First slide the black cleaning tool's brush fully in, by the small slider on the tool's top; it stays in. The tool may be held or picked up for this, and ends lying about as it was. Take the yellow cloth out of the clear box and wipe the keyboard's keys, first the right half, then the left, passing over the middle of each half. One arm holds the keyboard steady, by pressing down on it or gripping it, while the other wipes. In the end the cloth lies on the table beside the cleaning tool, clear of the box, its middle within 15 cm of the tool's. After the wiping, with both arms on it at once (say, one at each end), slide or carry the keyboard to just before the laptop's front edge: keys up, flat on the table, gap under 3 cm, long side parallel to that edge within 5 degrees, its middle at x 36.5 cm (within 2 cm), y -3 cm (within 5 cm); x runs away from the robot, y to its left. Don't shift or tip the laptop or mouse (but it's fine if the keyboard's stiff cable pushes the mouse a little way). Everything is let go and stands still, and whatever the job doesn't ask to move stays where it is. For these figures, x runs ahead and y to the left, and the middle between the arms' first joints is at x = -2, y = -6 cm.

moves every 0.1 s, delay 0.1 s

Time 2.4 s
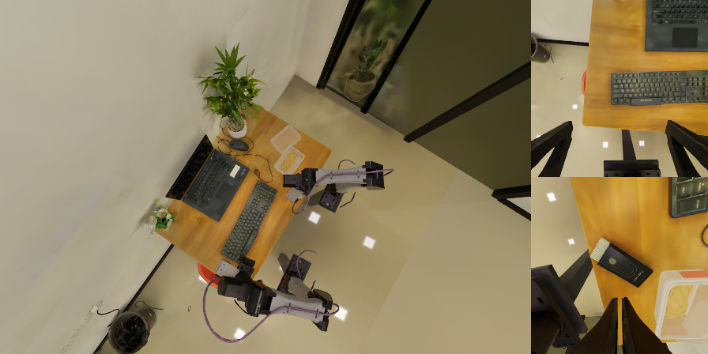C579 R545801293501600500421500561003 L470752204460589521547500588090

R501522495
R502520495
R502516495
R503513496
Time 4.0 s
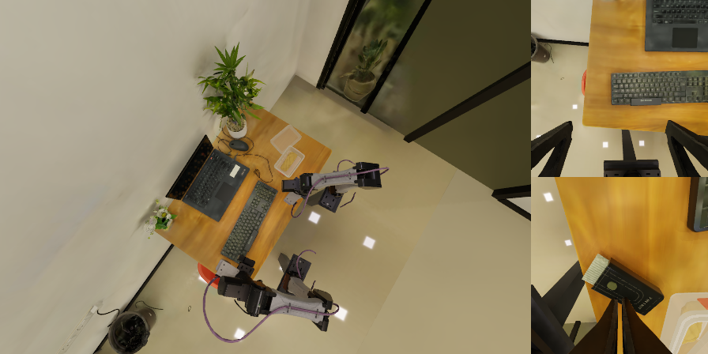C579 R544813291499600500420499560003 L470752204460589521547500588090

R506501500
R504500500
R502499500
hold
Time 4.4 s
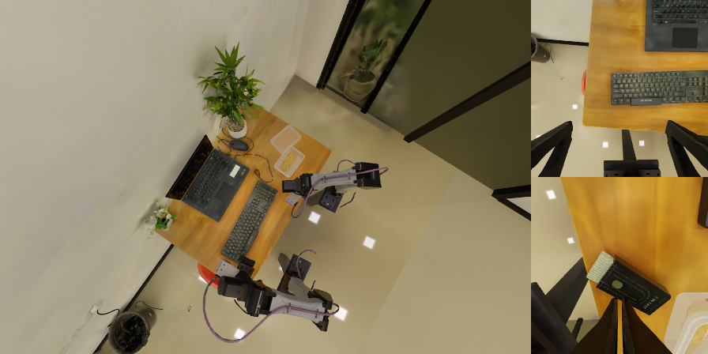C579 R546814291501600500420501560003 L470752204460589521547500588090

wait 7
R498505499
R497512498
R495519496
R494524496
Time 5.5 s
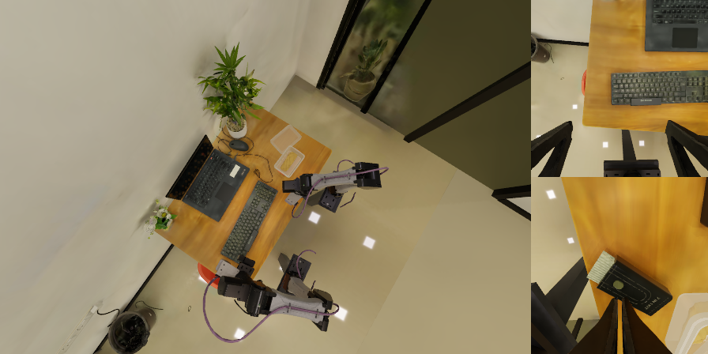C579 R546815290502600500420501560003 L470752204460589521547500588090

R493520497
R493514498
R493509499
R495508499
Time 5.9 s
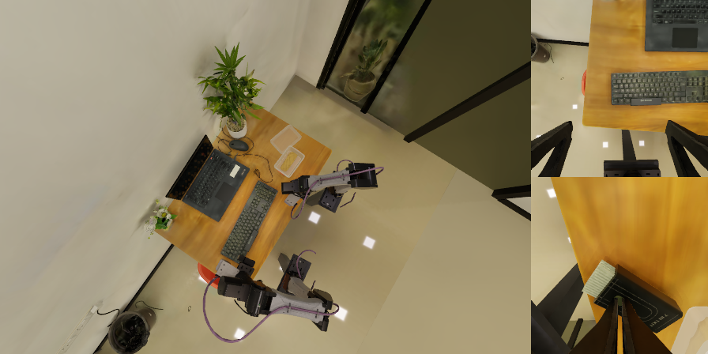C579 R546820290502600500420501560003 L470752204460589521547500588090

R496509503
R496510506
R496510509
R496510511
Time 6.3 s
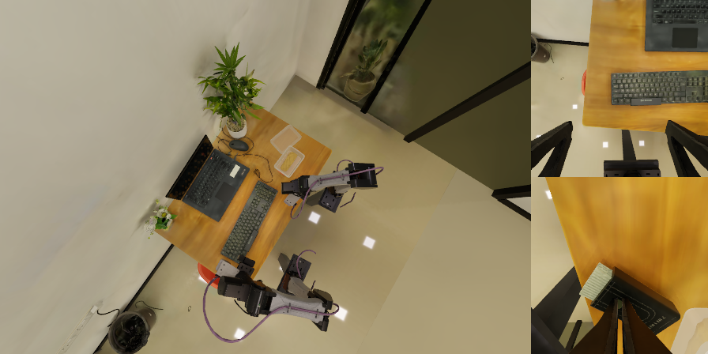C579 R545820290501600500420501560003 L470752204460589521547500588090

R496509511
R496508511
R496507509
R496506509
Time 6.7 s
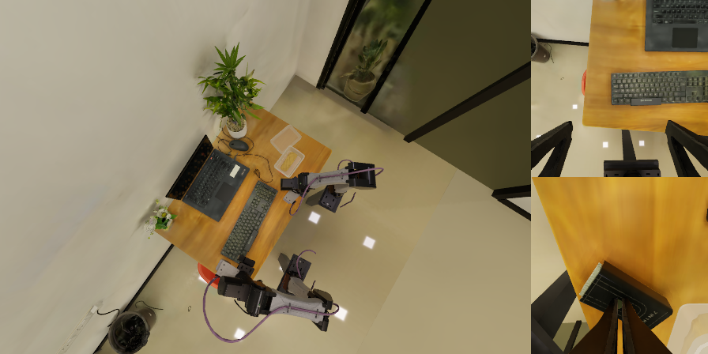C579 R544820293501600500420501560003 L470752204460589521547500588090

R496506509
R496506509
R496506508
R496506507
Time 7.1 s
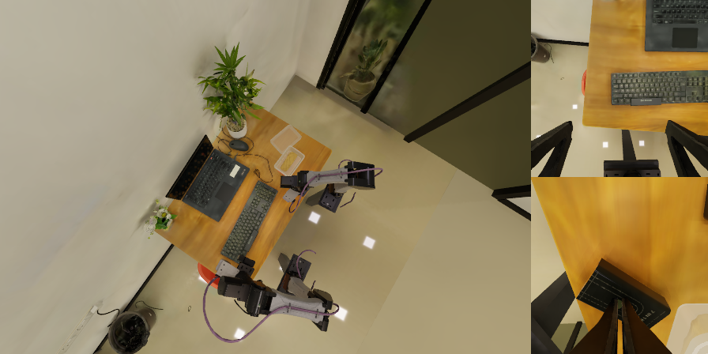C579 R544820294501600497420503560003 L470752204460589521547500588090

R496506507503499500500
R496506507503499500500
R500500500500500500500
hold
hold
R499500502
R499500502
R499500502
R499501502
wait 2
R498480504
R497460507501499500500
R493457520501498501512
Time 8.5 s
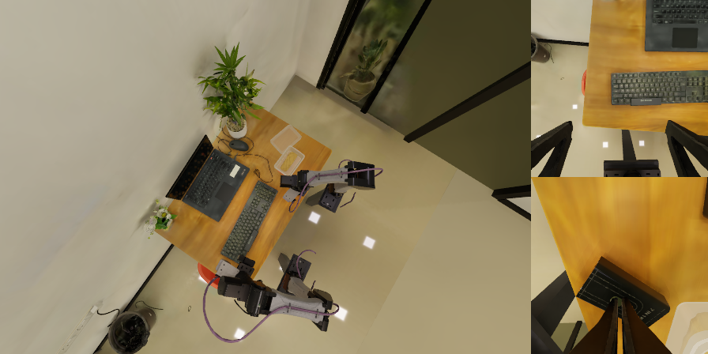C579 R543818295501600498420502560003 L470752204460589521547500588090

R493466531501497500512
R503486526500496496507
R504497526500494494514
R499502529499493495514
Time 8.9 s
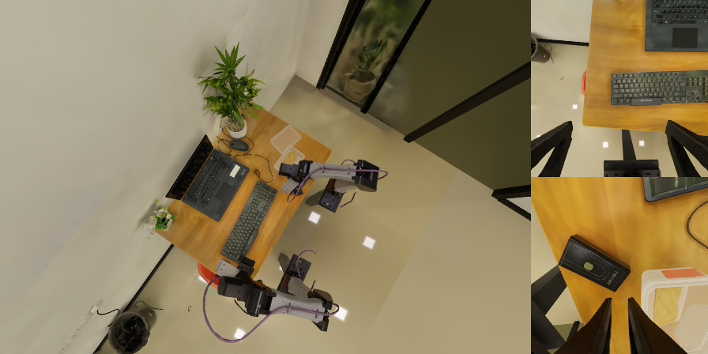C579 R540808304497600500422498562018 L470752204460589521547500588090

R493502535499494497507
R489501539500495499514
R487501538500493500513
R486501536500493500507
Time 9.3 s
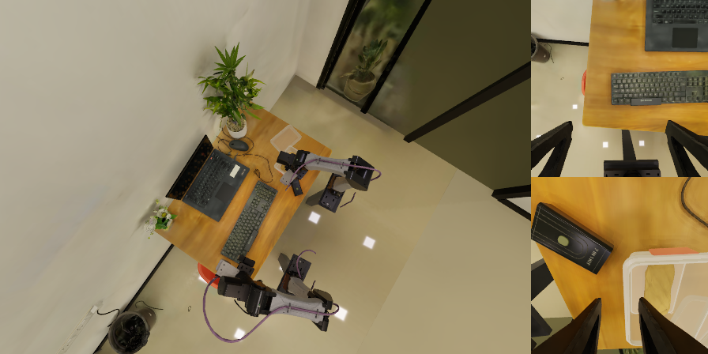C579 R539809315502600499421502561038 L470752204460589521547500588090

R489501526500494501500
R490501521500494501514
R492501518500495500514
R491501519500496500507
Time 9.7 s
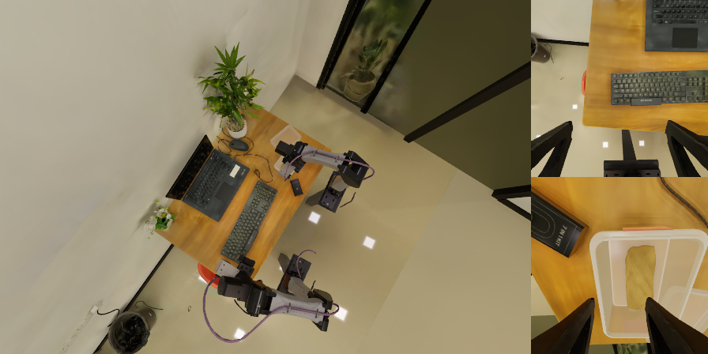C579 R537810324501600500419501559051 L470752204460589521547500588090

R492501518500497500500
R493501514500497500500
R494501511500497500500
R494501510
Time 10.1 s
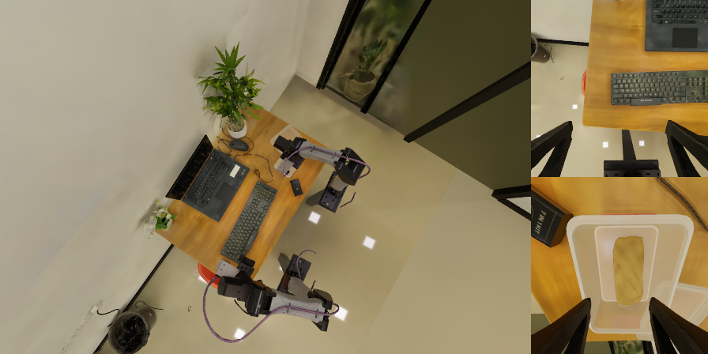C579 R535810329501600500418501558055 L470752204460589521547500588090

R495501510
R494501511
R495501509
R496501506
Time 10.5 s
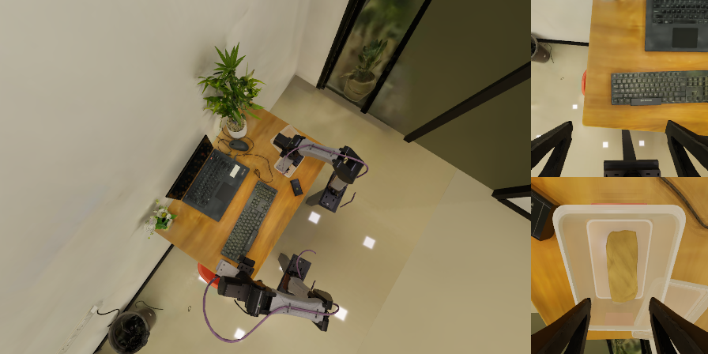C579 R534810332501600500418501557055 L470752204460589521547500588090

R497501503
R497501502
R497501502
R497501502
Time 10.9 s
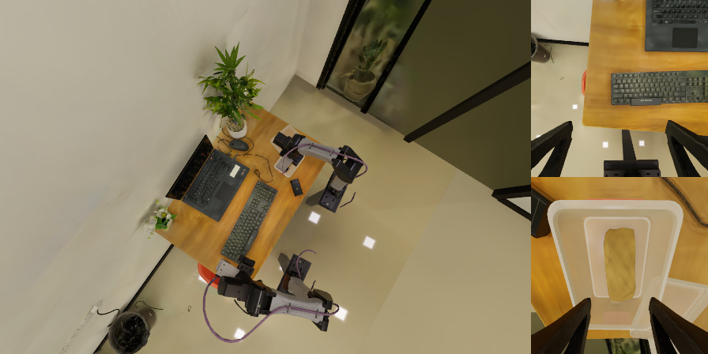C579 R534810333501600500418501557055 L470752204460589521547500588090

R498501501
hold
hold
hold
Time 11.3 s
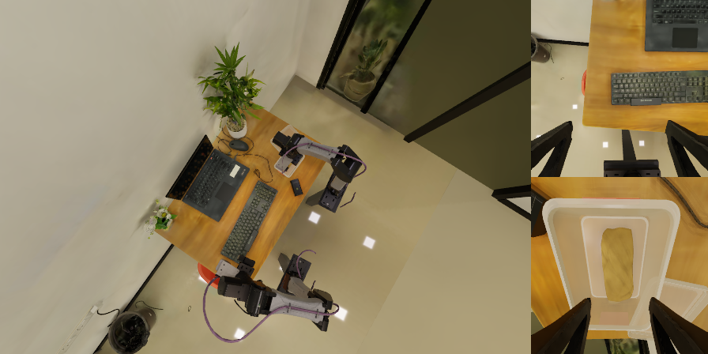C579 R533810333501600500417501556055 L470752204460589521547500588090

hold
R502511499
R503522500498500500500
R504521499
R504525497
R501522497
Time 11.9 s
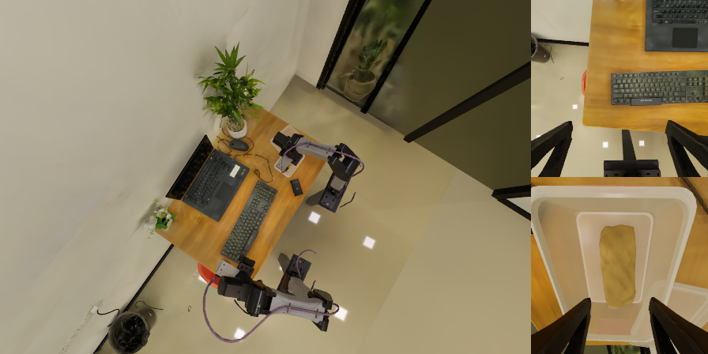C579 R534815334502600500417502556055 L470752204460589521547500588090

R499522497
R500521496
R500518496
R500515496
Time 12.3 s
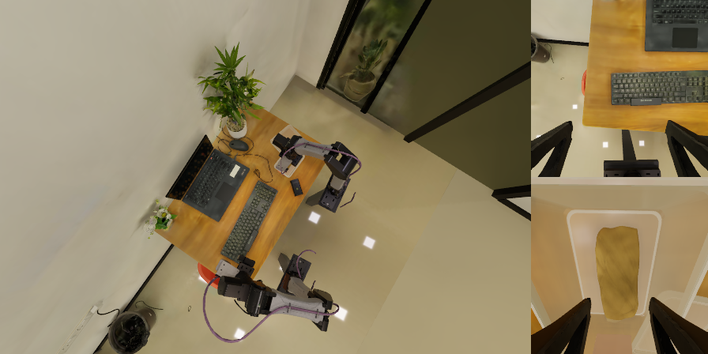C579 R534820334502600500417502556055 L470752204460589521547500588090

R500513496
R500512496
R501513496
R501514495
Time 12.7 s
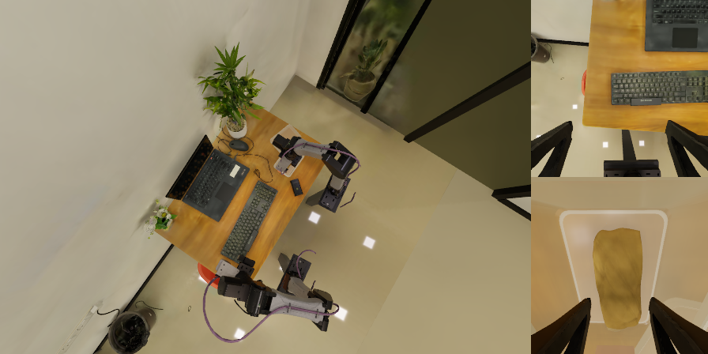C579 R534823335502600500417501556055 L470752204460589521547500588090

R502511495
R502508495
R502505495
R502505495
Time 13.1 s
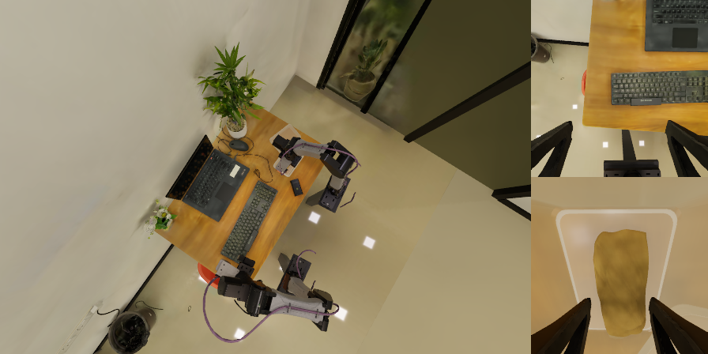C579 R534825335501600500417501556055 L470752204460589521547500588090

R502505495
R503505494
R502503495
R502502497
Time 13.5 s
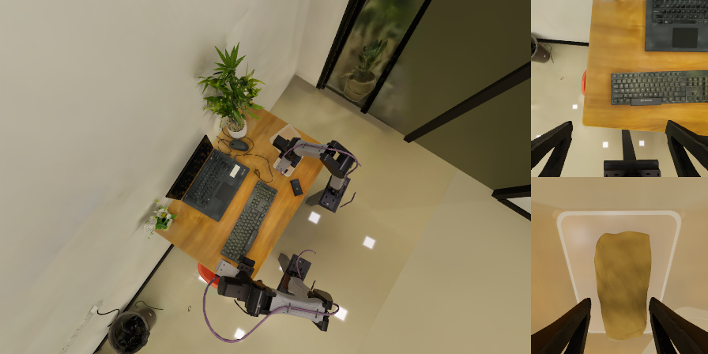C579 R534826334501600499417501556055 L470752204460589521547500588090

hold
hold
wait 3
R500500500500500499494
R500500499500500499494
